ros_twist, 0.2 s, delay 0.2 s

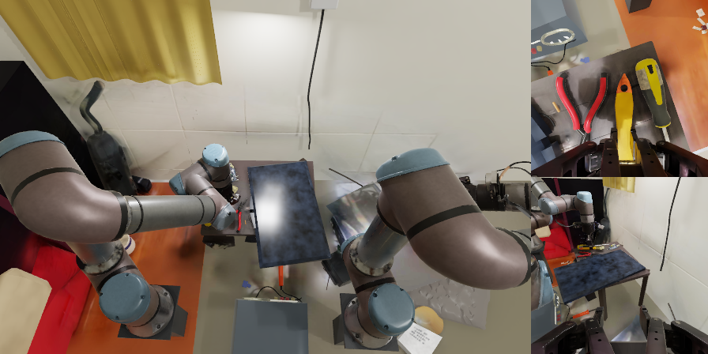R 316 -520 257, 30 75 -59, 93 -37 -1, 50. L 390 149 31, 1 1 -100, 31 95 1, 18. Camera -151 -25 1044, 55 2 -83, 4 -100 0

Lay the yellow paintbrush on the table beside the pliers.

right_twist: {linear: {x: 0.000, y: 0.000, z: 0.000}, angular: {x: 0.00, y: 0.00, z: 0.00}}
right_gripper: {position: 0.050}
left_twist: {linear: {x: 0.000, y: 0.000, z: 0.009}, angular: {x: -0.02, y: 0.00, z: 0.00}}
left_gripper: {position: 0.036}
